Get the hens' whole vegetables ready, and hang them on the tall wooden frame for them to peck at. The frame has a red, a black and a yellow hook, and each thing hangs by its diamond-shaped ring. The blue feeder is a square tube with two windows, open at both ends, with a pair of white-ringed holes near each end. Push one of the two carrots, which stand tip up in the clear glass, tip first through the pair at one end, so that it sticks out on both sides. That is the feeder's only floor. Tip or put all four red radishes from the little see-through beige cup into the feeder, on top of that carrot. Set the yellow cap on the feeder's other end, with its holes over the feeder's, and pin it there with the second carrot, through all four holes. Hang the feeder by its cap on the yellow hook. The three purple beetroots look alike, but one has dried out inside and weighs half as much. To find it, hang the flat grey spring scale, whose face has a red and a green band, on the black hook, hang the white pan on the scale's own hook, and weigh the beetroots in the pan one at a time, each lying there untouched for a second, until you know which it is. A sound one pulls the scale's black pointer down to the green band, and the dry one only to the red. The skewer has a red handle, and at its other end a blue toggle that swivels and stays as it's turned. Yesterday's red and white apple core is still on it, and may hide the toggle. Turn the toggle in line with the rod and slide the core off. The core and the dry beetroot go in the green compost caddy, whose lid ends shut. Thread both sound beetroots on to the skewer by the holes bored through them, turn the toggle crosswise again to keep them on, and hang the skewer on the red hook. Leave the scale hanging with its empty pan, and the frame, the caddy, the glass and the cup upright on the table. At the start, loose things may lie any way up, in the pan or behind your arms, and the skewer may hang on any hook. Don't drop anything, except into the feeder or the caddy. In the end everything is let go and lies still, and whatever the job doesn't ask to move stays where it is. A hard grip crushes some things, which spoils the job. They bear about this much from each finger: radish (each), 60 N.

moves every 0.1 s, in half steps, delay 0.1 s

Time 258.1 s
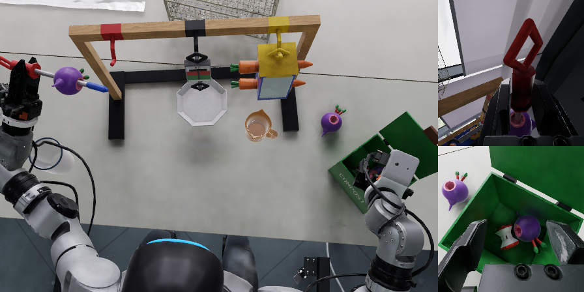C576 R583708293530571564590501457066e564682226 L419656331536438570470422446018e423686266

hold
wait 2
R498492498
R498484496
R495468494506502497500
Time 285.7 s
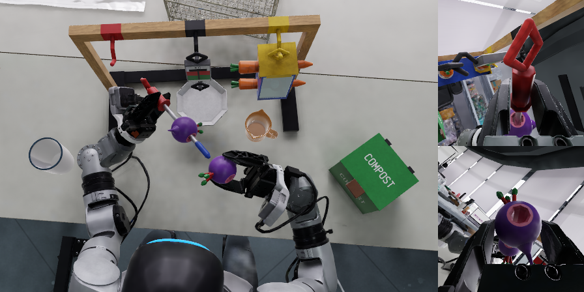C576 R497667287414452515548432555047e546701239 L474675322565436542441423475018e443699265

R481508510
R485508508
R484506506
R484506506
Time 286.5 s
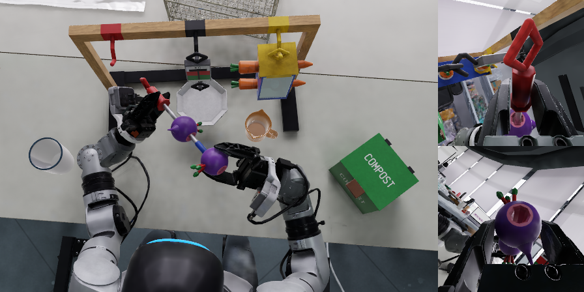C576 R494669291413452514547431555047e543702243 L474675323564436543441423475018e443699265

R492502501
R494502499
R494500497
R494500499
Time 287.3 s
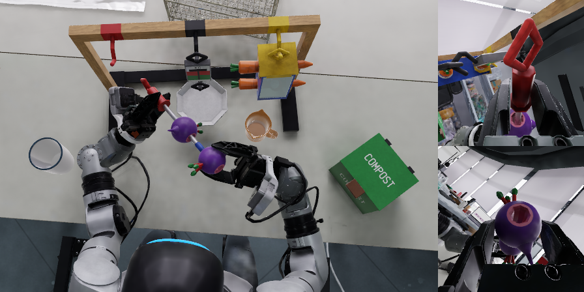C576 R493669291413453514546430555047e542702244 L474675322565436542441423475018e443699265

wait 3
R496502502
R493502507
R488504515
R482506522
R475510531
R471512535
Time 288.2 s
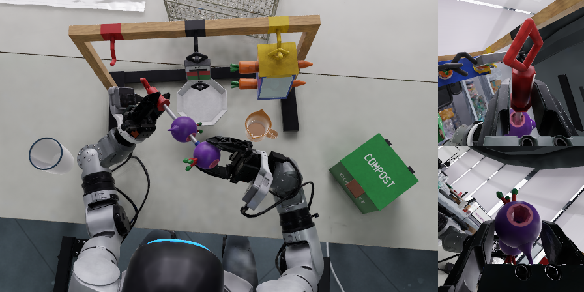C576 R490670294413453513546430555047e540702247 L474675322564436542440424475018e443699265

R470514537
R472514537
R471514535
R473512533
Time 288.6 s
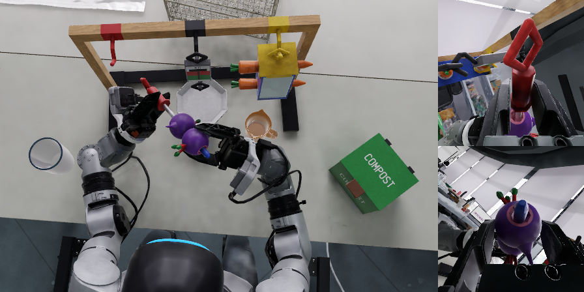C576 R485671301413453514546430555047e534700254 L474675322564436542441424475018e443699265

R477510527
R482510520
R489506511
R495502507
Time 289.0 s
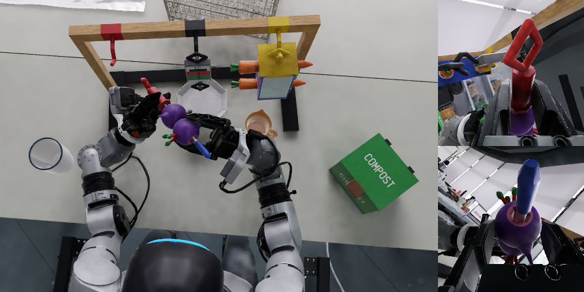C576 R481673306413453514546431556047e530699258 L474675322565437542441423475018e443699265

hold
hold
R498496498
R498496498
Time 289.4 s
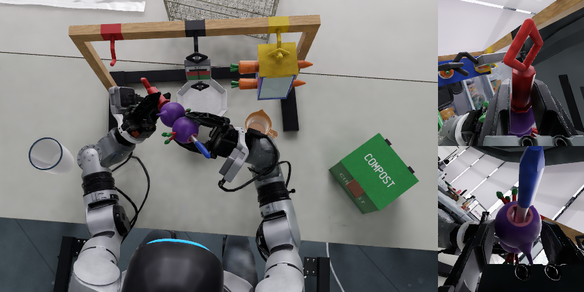C576 R481674306412454514546431556047e529698259 L474675322565436542441423475018e443699265

R498496498
R500498498500500500515
R500498498500500500515
R500498498500500500513
R502504502
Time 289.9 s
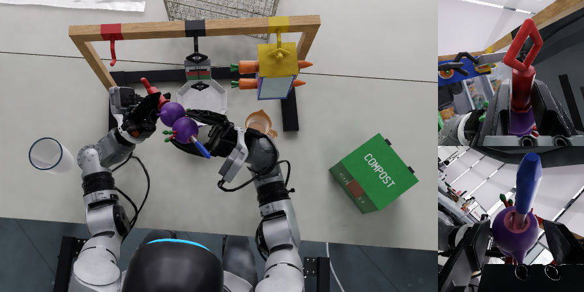C576 R481673306413453513546430555060e529698259 L474675322565437542441423475018e443699265

R502504502
R502504502
hold
R504504500498500500509
R506506499500500500509
R518510496500500502505
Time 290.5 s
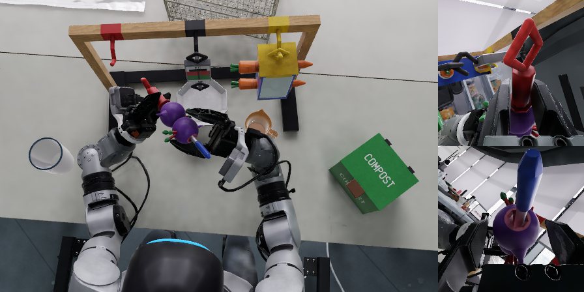C576 R481673306412454513545430555067e530698259 L474675322565437542441423475018e443699265

R528514495
R540518494498500500500
R544522494494502499500
R538518494487504495494
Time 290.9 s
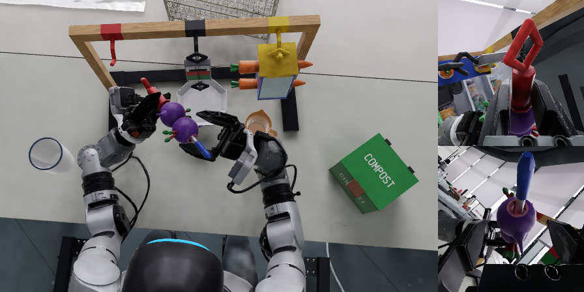C576 R486677305412455514545430556069e532699257 L474675322565437542441423475018e443699265

R530510495485506493494
R518502498477508490492
R508500501470510485494
R500498502466512481492
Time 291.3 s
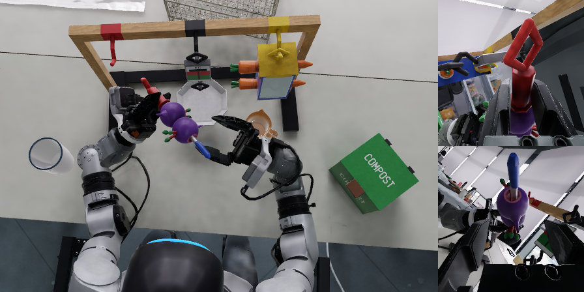C576 R492679305411461524545435562061e539700251 L474675322565437542441423475018e443699265

R500496502464512480494
R502496502462512480492
R504496504462514482494
R507494505460514484492
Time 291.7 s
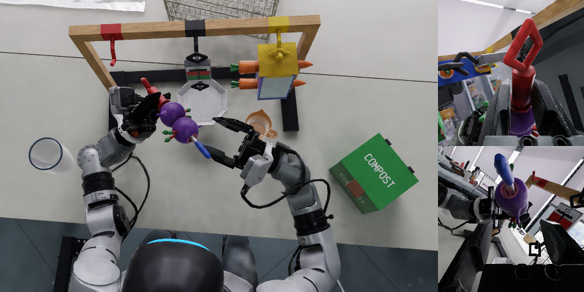C576 R493680305409481538542444572052e548697245 L474675322565437542441423475018e443699265

R509494505460516484494
R511492505458516484492
R511490505458514484494
R513492507458514484491
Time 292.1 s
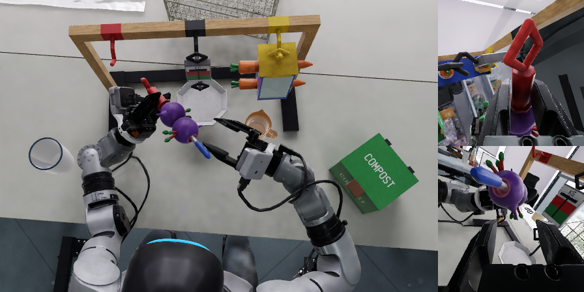C576 R495680306412502548543458580042e555691245 L474675322565437542441423475018e443699265

R515494507458514484494
R517496506458514482491
R517496506458514482493
R519498506456516482492
